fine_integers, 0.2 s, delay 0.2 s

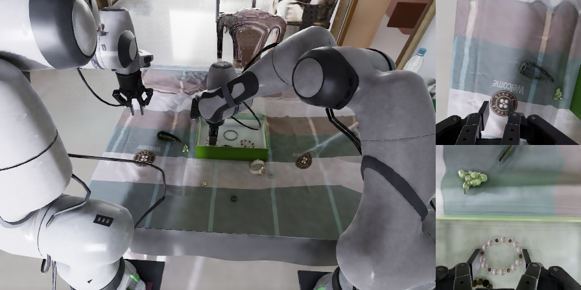R 567 75 14, 0 9 -100, 100 3 0, 59. L 538 345 179, 0 0 -100, 16 -99 0, 30. Camera -214 24 800, 70 2 -72, 6 -100 2
56688,7492,1438,-21469,-22050,-959,5914,53839,34497,17877,-31283,-2582,38,2970

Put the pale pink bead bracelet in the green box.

56636,7589,1451,-21478,-22048,-938,7420,53832,34497,17884,-31285,-2586,44,3012
